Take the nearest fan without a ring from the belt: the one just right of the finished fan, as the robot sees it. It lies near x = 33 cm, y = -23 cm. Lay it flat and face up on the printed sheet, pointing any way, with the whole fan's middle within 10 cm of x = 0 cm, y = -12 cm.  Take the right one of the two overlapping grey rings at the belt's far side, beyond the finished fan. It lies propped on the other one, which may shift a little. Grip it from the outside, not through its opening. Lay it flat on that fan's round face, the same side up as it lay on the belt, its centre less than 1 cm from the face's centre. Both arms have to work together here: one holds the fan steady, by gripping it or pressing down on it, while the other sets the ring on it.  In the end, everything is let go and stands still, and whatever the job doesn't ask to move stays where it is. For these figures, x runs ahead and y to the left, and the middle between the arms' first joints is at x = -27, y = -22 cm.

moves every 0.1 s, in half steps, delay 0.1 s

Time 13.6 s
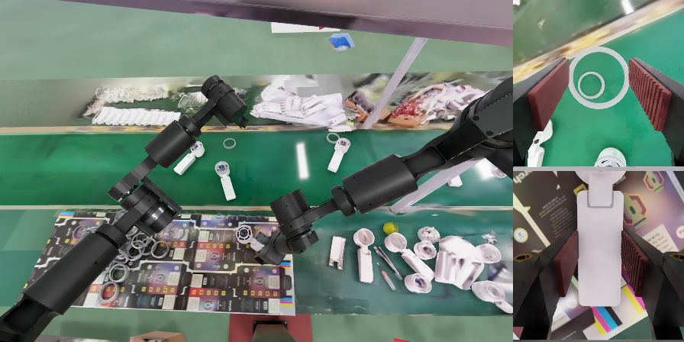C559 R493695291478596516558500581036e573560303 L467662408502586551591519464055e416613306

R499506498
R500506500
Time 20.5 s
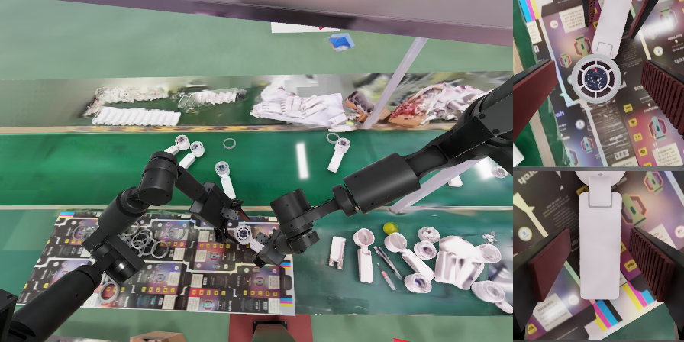C559 R493688291478596516558500582055e575556302 L479674301541590485466500406076e388643286

R497402503 L502414504
R497442503 L503450503
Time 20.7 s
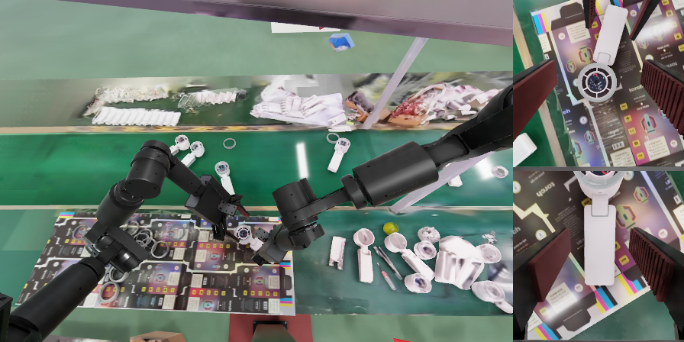C559 R493678291478596516558500582055e578551302 L479665301541590485466500406076e391640291

R498482501 L503484501
hold
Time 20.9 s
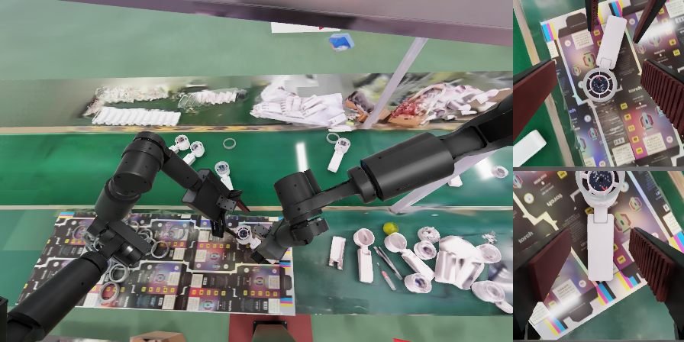C559 R493676291477596516558500582055e579549301 L479662301542589485465501406076e392638292

hold
hold
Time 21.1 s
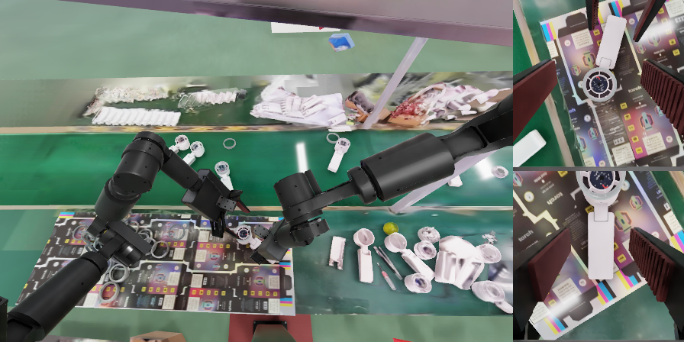C559 R493676291477596516558500582055e579549301 L479662301542589485465501406076e392638292

hold
hold
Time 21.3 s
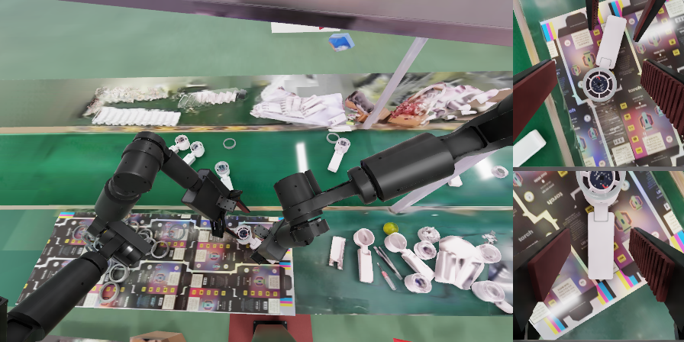C559 R493676291477596516558500582055e579549301 L479662301542589485465501406076e392638292

hold
hold
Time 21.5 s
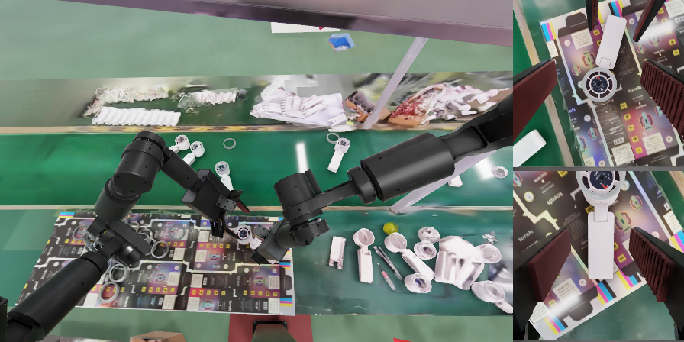C559 R493676291477596516558500582055e579549301 L479662301542589485465501406076e392638292

hold
hold
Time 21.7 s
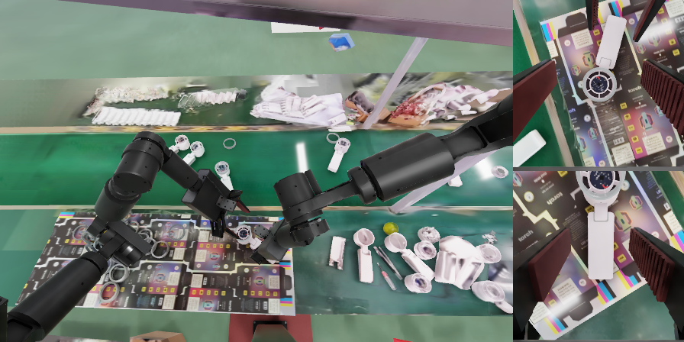C559 R493676291477596516558500582055e579549301 L479662301542589485465501406076e392638292

hold
hold
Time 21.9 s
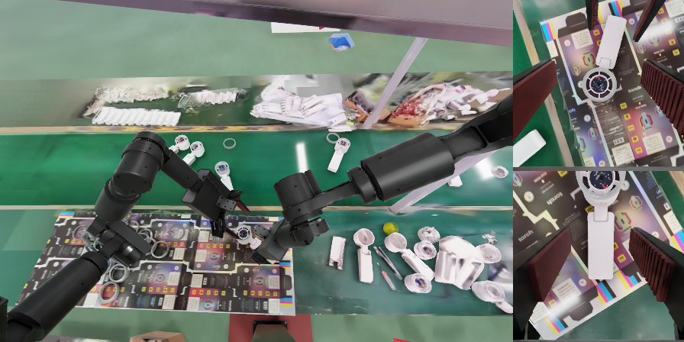C559 R493676291477596516558500582055e579549301 L479662301542589485465501406076e392638292

hold
hold
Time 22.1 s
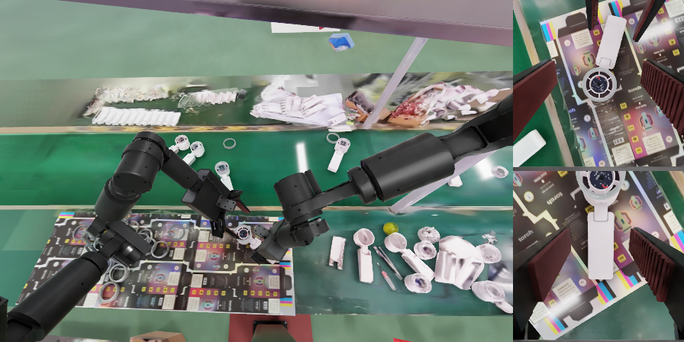C559 R493676291477596516558500582055e579549301 L479662301542589485465501406076e392638292

done
